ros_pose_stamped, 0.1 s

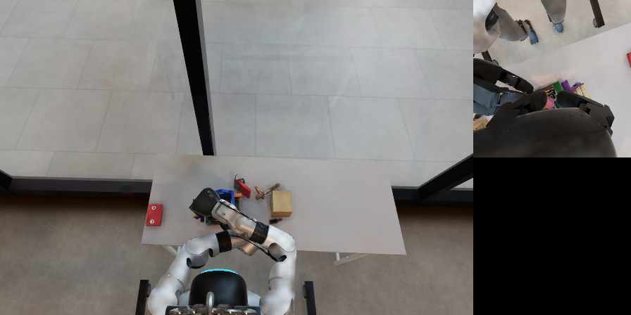R 287 57 174, -17 0 -99, 36 93 -6, 13, tips -19 79 127, -19 96 121, -51 43 53. L 279 3 112, 62 78 3, 1 2 -100, 30, tips 20 62 127, 16 94 125, 47 33 51. Camera 31 -30 1110, 45 -1 -89, 0 -100 2
right_pose: {position: {x: 0.2874, y: 0.0572, z: 0.1735}, orientation: {x: -0.185, y: -0.979, z: 0.014, w: 0.085}}
right_gripper: {position: 0.0130}
right_thumb: {thumb_x: -0.0194, thumb_y: 0.0786, thumb_z: 0.1266}
right_index: {index_x: -0.0189, index_y: 0.0963, index_z: 0.1211}
right_middle: {middle_x: -0.0507, middle_y: 0.0427, middle_z: 0.0532}
left_pose: {position: {x: 0.2795, y: 0.0033, z: 0.1118}, orientation: {x: -0.659, y: 0.230, z: -0.234, w: 0.677}}
left_gripper: {position: 0.0297}
left_thumb: {thumb_x: 0.0198, thumb_y: 0.0617, thumb_z: 0.1266}
left_index: {index_x: 0.0159, index_y: 0.0935, index_z: 0.1246}
left_middle: {middle_x: 0.0472, middle_y: 0.0332, middle_z: 0.0508}

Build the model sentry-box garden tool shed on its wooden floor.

right_pose: {position: {x: 0.2872, y: 0.0573, z: 0.1737}, orientation: {x: -0.184, y: -0.979, z: 0.014, w: 0.085}}
right_gripper: {position: 0.0190}
right_index: {index_x: -0.0190, index_y: 0.0965, index_z: 0.1212}
left_pose: {position: {x: 0.2785, y: 0.0015, z: 0.1110}, orientation: {x: -0.661, y: 0.234, z: -0.235, w: 0.673}}
left_gripper: {position: 0.0398}
left_thumb: {thumb_x: 0.0199, thumb_y: 0.0607, thumb_z: 0.1268}
left_index: {index_x: 0.0162, index_y: 0.0946, index_z: 0.1249}
